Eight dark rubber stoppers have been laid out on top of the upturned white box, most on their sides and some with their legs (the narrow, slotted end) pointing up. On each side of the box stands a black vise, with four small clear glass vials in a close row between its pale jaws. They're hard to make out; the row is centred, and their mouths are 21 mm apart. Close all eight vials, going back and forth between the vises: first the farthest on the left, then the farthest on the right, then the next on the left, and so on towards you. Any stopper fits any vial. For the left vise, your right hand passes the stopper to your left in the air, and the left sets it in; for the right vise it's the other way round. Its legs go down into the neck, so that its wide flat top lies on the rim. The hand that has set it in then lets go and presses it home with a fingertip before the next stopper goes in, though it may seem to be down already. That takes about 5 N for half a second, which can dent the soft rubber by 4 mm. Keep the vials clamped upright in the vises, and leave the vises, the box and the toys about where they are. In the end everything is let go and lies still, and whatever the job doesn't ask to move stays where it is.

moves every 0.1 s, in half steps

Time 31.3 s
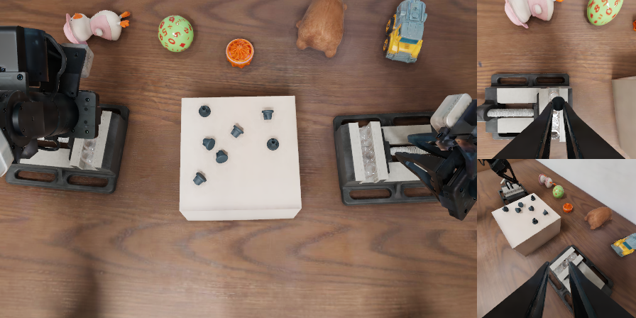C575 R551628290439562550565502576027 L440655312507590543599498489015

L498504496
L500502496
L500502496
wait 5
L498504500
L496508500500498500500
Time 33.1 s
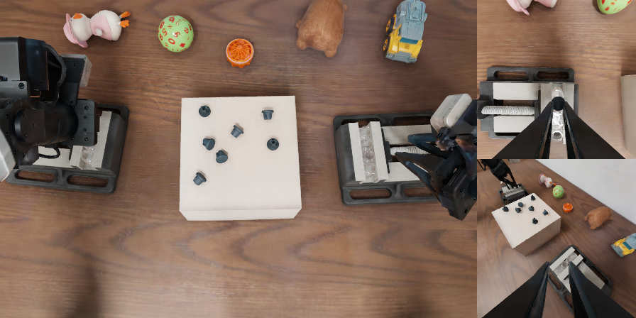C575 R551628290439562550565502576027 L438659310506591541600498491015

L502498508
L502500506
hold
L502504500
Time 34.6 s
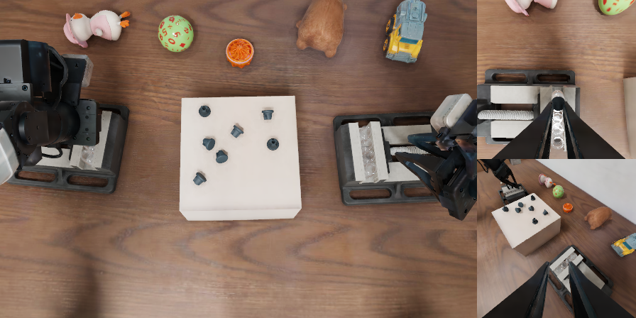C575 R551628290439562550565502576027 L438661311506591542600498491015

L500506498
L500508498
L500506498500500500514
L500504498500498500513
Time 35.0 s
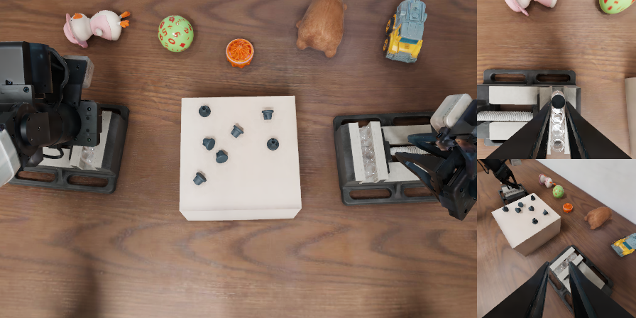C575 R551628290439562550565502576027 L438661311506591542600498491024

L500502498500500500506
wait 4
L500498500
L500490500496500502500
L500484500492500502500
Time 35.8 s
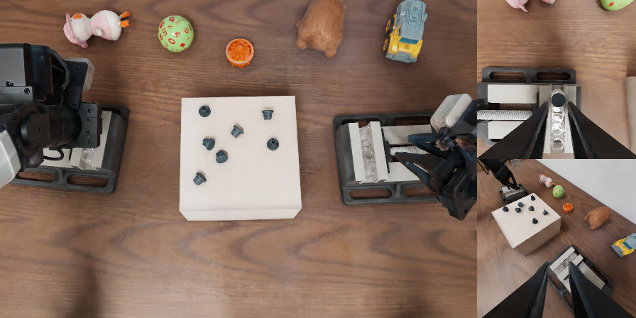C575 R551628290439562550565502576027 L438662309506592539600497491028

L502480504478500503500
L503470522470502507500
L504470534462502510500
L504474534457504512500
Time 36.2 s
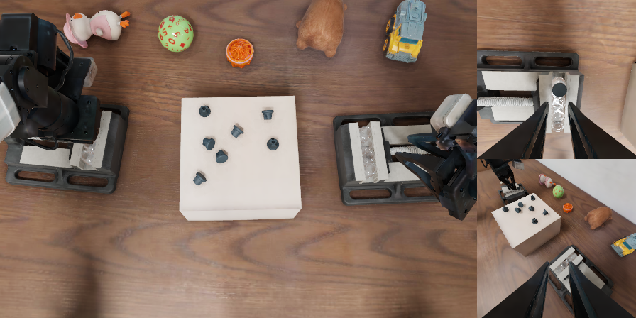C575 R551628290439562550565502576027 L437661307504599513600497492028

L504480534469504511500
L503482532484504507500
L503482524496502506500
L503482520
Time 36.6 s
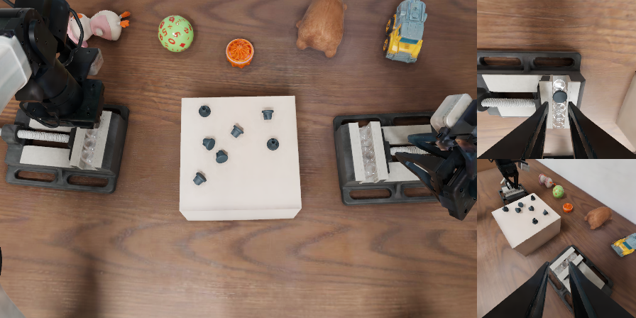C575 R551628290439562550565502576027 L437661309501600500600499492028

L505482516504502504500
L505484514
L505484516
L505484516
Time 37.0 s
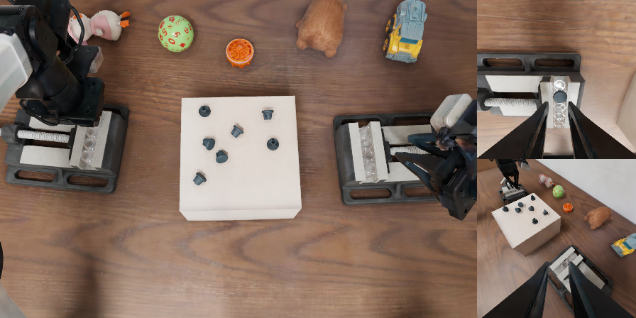C575 R551628290439562550565502576027 L437660310500600500600500491028

L505488512
L504494506
hold
hold
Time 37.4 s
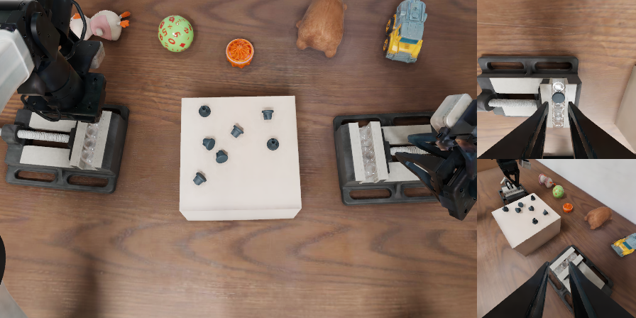C575 R551628290439562550565502576027 L438659311499600501600501490028

hold
hold
L500500500500500500473
L500500498500500500473
L500504498500500500493
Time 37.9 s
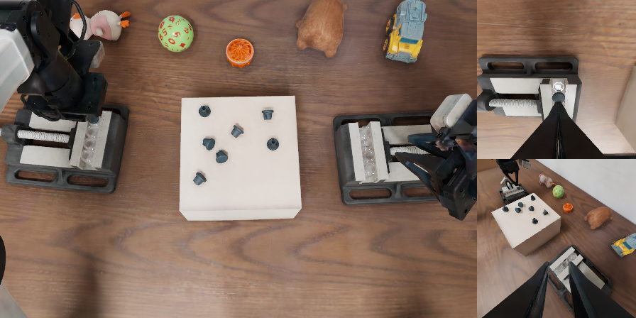C575 R551628290439562550565502576027 L438659311499600501600501490000

L500508496
L500514494
L500522490
L501528486
L501532478
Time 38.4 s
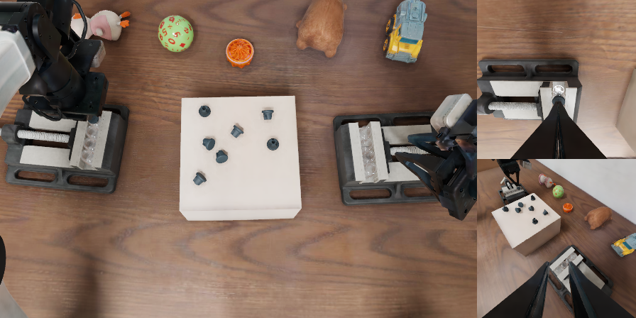C575 R551628290439562550565502576027 L438660312499600503599501490000

L499532474
L499528476
L499530474
L499534472
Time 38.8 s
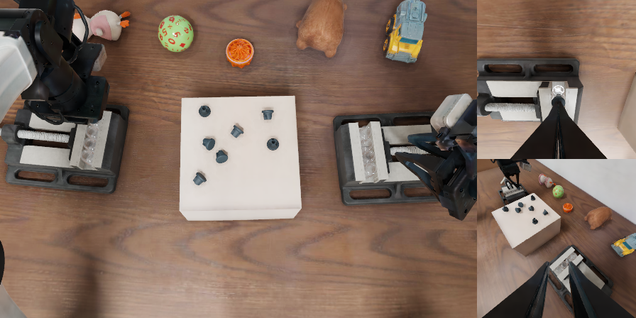C575 R551628290439562550565502576027 L438661311499600504599501490000

L499534472494500500500
L499534472492500500500
L499534472490500500500
L499534472490500500500
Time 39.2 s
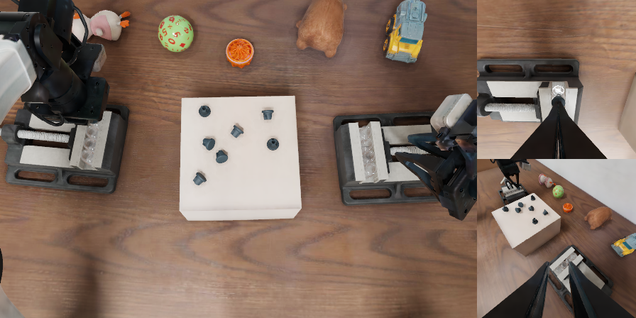C575 R551628290439562550565502576027 L438661311499600505599501490000

L499534472490500500500
L499534472490500500500
L499534472490500500500
L499534472490500500500
L499534472490500500500
L499534472490500500500
L499534472490500500500
L499534472490500500500
L499534472490500500500
L500500500500500500500
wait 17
L500506496
L500510494498500500500
L501516488496500500500
L499520486494500500500
L499526482492500500500
L499526480492500500500
L499528480490500500500
L499528478490500500500
L499528478490500500500
L499528478490500500500
L499528478490500500500
L499528478490500500500
L499528478490500500500
L499528478490500500500
L499528478490500500500
L499528478490500500500
L501528478490500500500
L499528478490500500500
L499528478490500500500
L499528478490500500500
L499528478490500500500
L499528478490500500500
L501528478490500500500
L501518484490500500500
L500508490490500500500
L500478496492500500500
L500450502494502500500
L512416501496516498500
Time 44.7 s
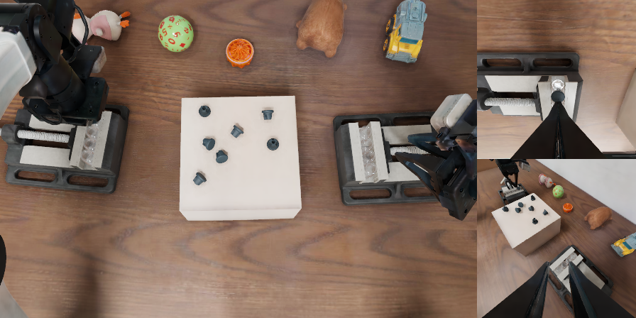C575 R551628290439562550565502576027 L438659309499600498599501490000

L523390513504530494500
L546398510509558488521
L566418501509582482521
L585444488507608476514
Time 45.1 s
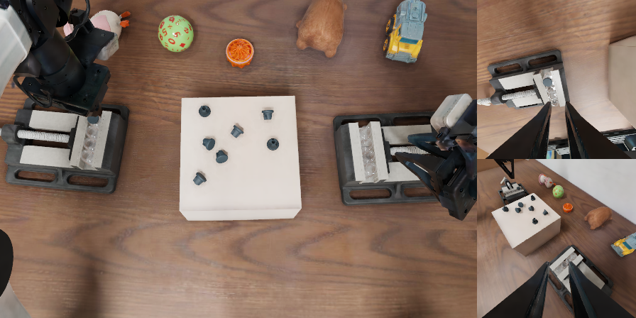C575 R551628290439562550565502576027 L444648309502600497593497463021

L597454486509626470500
L603460483511636466500
L607460481514640465500
L607462479516642461500
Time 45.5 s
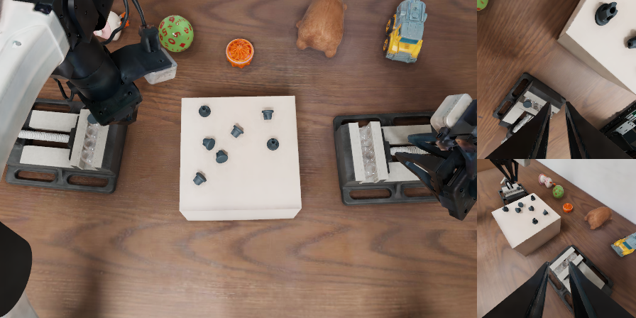C575 R551628290439562550565502576027 L459646305512599492550487415021

L609464477518642459500
L605466477518640457500
L605472477518636457500
L591480480516618459500
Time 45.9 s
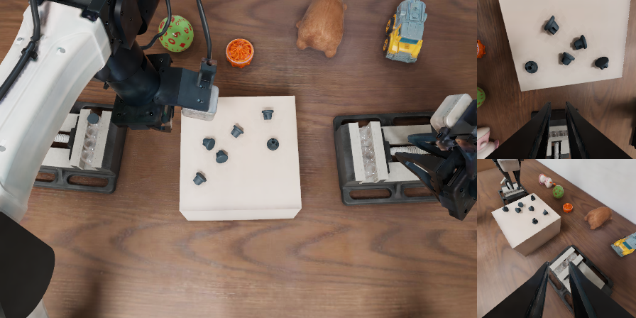C575 R551628290439562550565502576027 L473644301522597486483490402021

L579488479516600463500
L557492484511570470500
L541496488509548476500
L526496491505528482500
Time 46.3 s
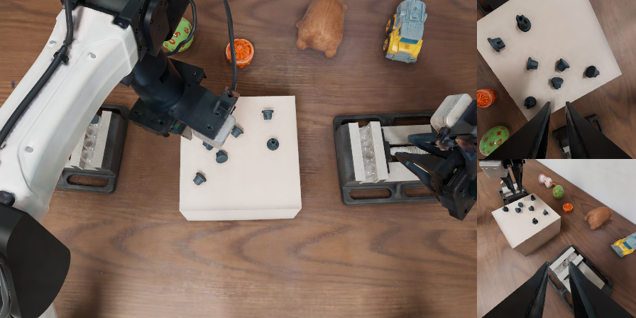C575 R551628290439562550565502576027 L481645300526595482450498414021

L516498491503516488500
L513498487498508490500
L511496486496506492500
L511492486496504492500
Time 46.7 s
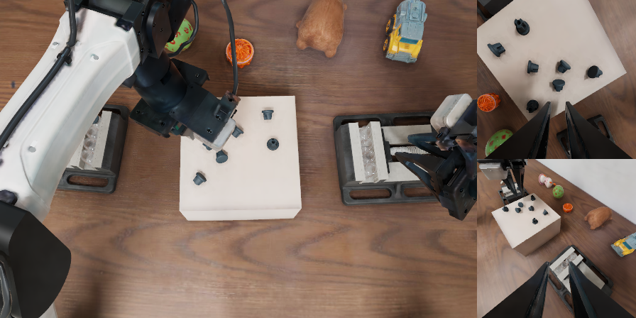C575 R551628290439562550565502576027 L481646300527595482447500415021

L511490488496504492500
L511490488496504492500
L508492490498502494500
L504492494
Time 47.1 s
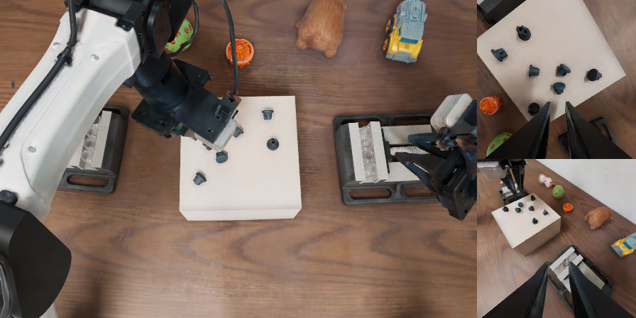C575 R551628290439562550565502576027 L482646299530594481446500416021

L502494494
L500494496
L498494498
L498494498
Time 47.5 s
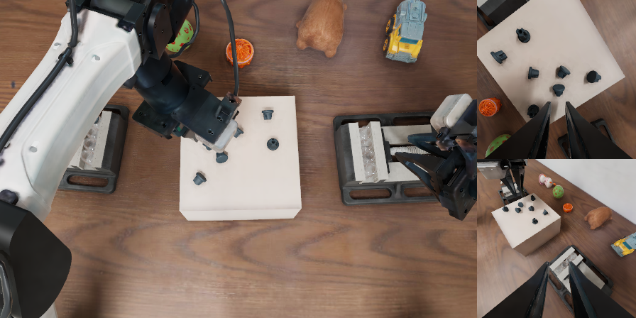C575 R551628290439562550565502576027 L483646299530593481446500416021

L498494500
L498494500
L498494500
L498494500
L498494500
L498494500
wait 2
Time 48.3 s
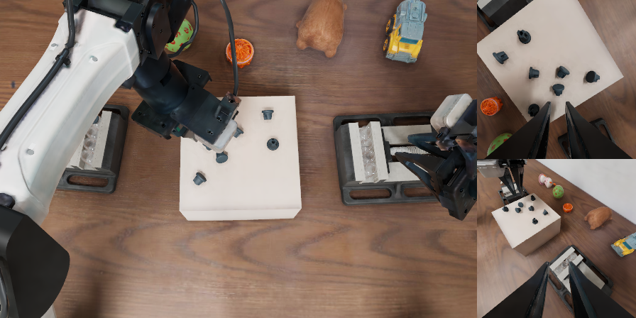C575 R551628290439562550565502576027 L483645299530593481446501416021

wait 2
L500504500
L502506498
L504514498
L508520498
L510526498
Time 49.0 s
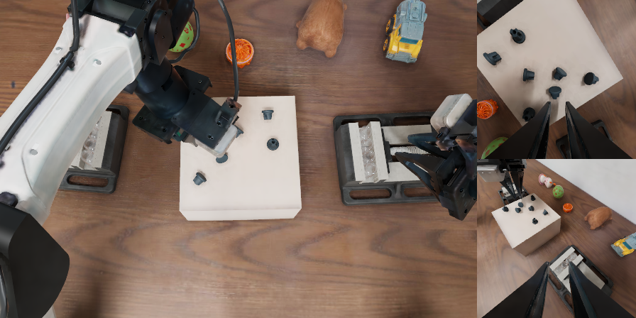C575 R551628290439562550565502576027 L483648297530593480445499416021

L510528500
L508522500
L506516502
L506508504
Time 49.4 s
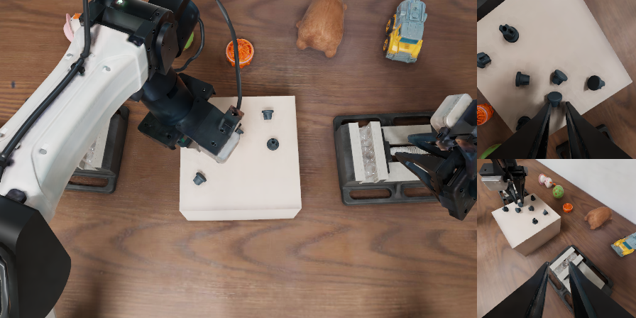C575 R551628290439562550565502576027 L483651297530593479445499417021

L506504504
L506502506
L504502506
L504502506
L504502506
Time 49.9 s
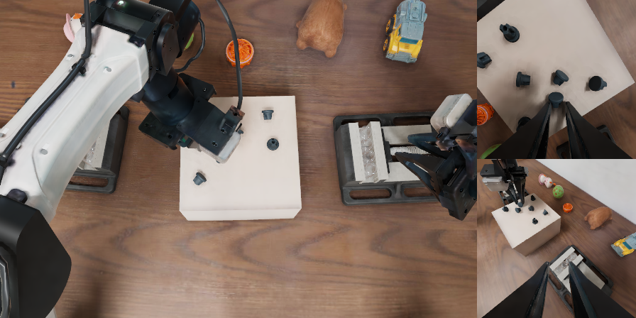C575 R551628290439562550565502576027 L484651297530593480445500417021

L504500504
hold
hold
hold
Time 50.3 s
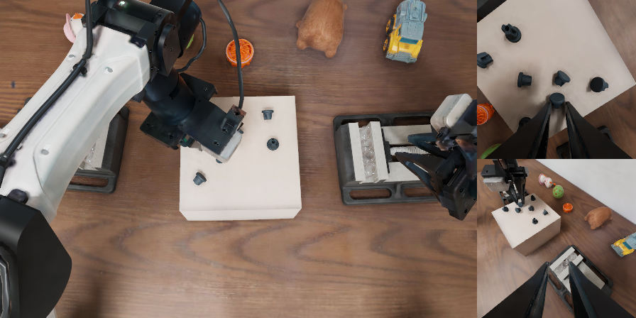C575 R551628290439562550565502576027 L484652297530593480446500416021

hold
L500500502502500502495
L500500502502500502495
L500500500502502502494
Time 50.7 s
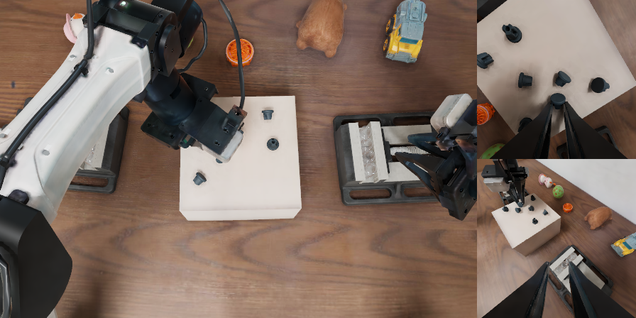C575 R551628290439562550565502576027 L484652297530594481446500416016

L498500500500500500494
L498500502500500500494
L498500500500500500495
L498500500500500500495
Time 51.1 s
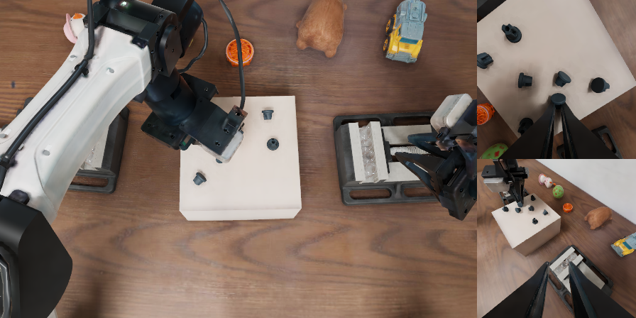C575 R551628290439562550565502576027 L484652297529594481445500416010

L498500500500500500495
L500500500500500500495
L500500500500500500507
hold
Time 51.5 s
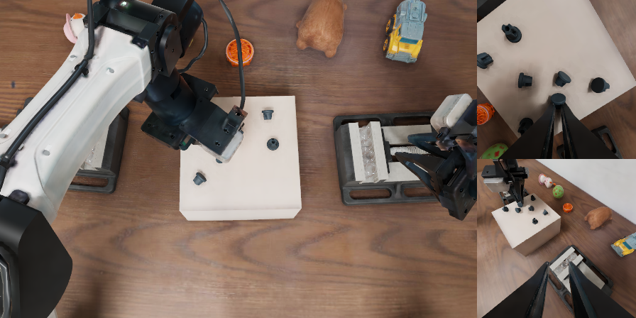C575 R551628290439562550565502576027 L484652297529594481445500416010

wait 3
R488500501500496500500 L500492500
R476500503502492500500 L500484500
R444498504508482500500 L500464502
R414500504512474501500 L502446504
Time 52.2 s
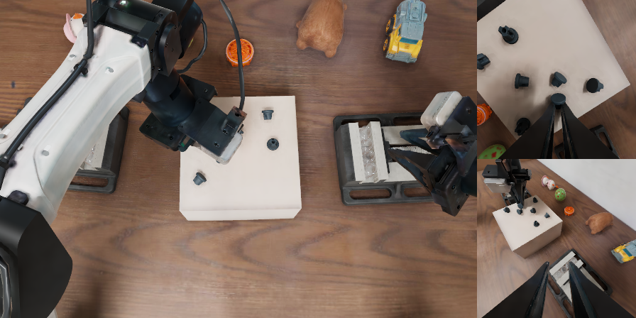C575 R547628291437560549560498580027 L484650296529593479445498416010

R380502501514464505500 L516438511507492484500
R360502500514458507500 L526444509507484472500
R352504497512456511500 L546450498498472448500
R354510496507456512500 L555458486489462429500
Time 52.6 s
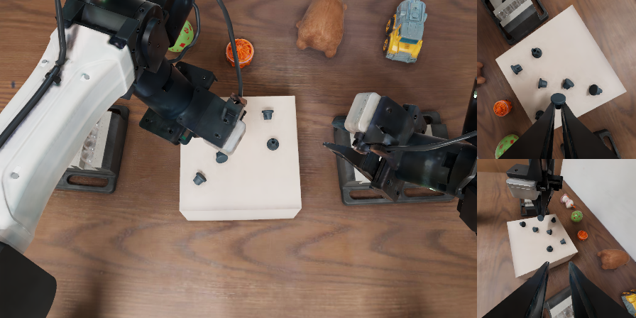C575 R524625293425552540539485591027 L488642298544589488452512413010

R374526496499464512500 L557466478477462421500
R390530497496470510500 L559466471470468419500
R422530499494482506500 L551468472469478435500
R444528500492490504500 L537470474470486451500
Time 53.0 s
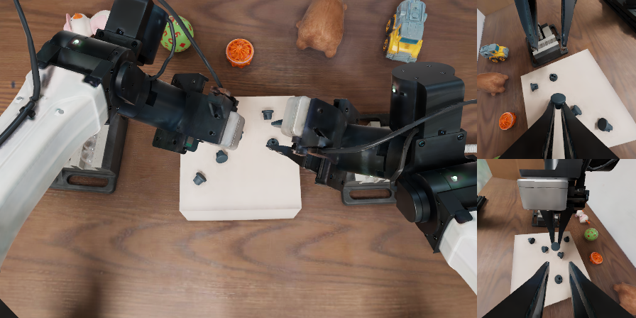C575 R507627293417547529524483596027 L497639296573568492471520406010

R466520500492496502500 L523476483479492469500
R480520501492498500500 L511482488485496479500
R488518501494500500500 L504488494491496488500
R490514502 L500492498492498492500
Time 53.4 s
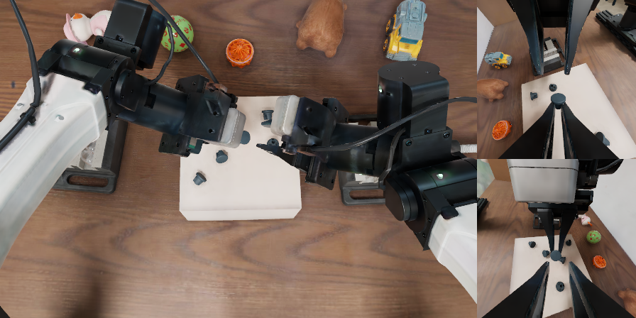C575 R505628294416547528524485596027 L499637294579561490475518405010

R492516500 L498494498492498494500
R492518498494498498500 L498494498494498494500
R492518498494498498500 L498496498494498496500
R494514500 L500500498
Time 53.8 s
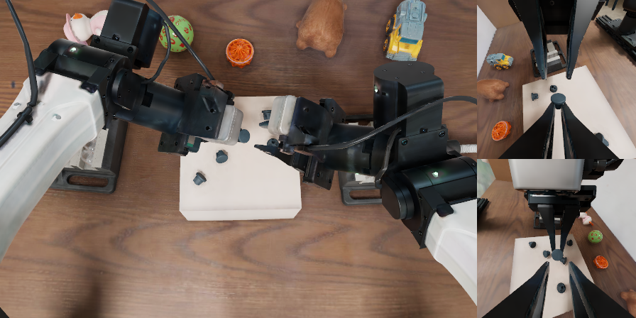C575 R504629294416547527523486596027 L499636294581558490476517404010

R496508500
hold
hold
L498504500
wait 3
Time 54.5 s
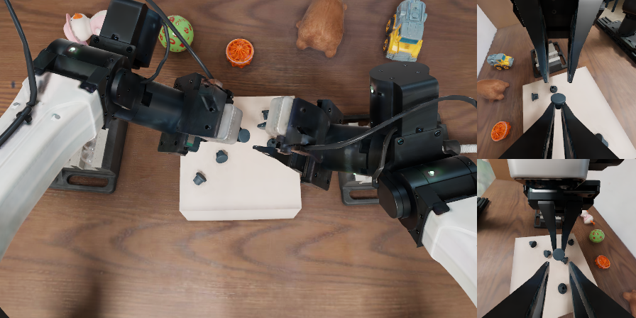C575 R504630293416548526523487596027 L499636294581558490477516404010

hold
R498498500
R496498502
R490502504502502500500
R484504505
R482506507502504500500
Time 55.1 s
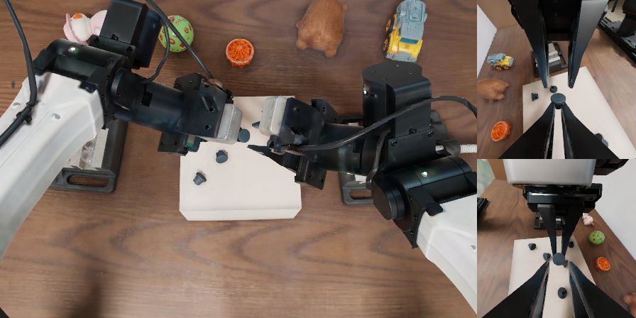C575 R502630294416548527523486596027 L499636294581558490477516404010

R482514507
R488516505
R494516504
R498510502
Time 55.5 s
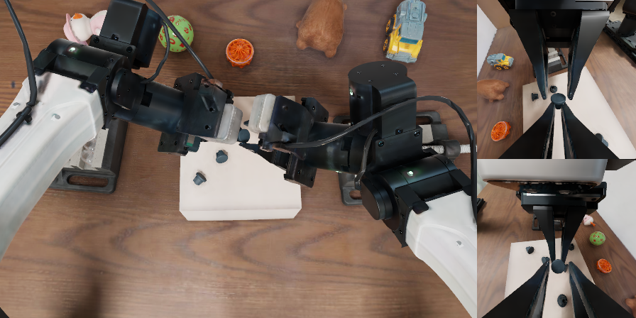C575 R499631295417548528524486596027 L499636294581558490477516404010

R500508500
R500506498
R502506498
R502506498
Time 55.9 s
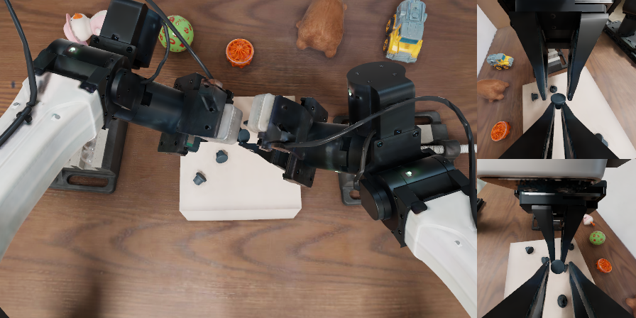C575 R499631295417548528524486596027 L499636294581558490477516404010

R502506498
hold
hold
hold
R500500500500500500495
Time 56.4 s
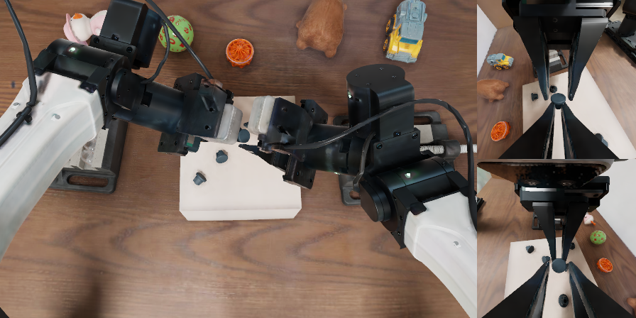C575 R499632295417548528524486596026 L499636294581558490477516404010

R500500500502500500495
R500500500500502500494
R500500500500500500494
R500498500500500500494
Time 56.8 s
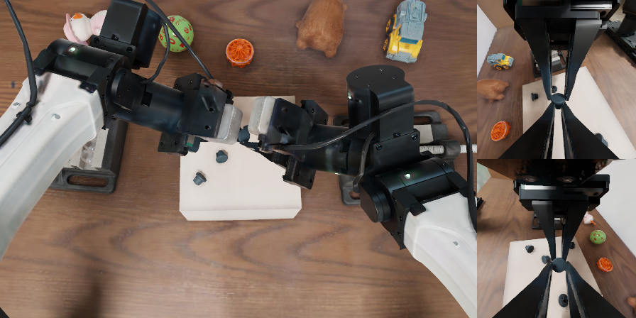C575 R499632295417548528525486596018 L499636294581558490477516404010

R500496500500500500494
R500496500500500500494
R500496500500500500495
R500496500502500500495
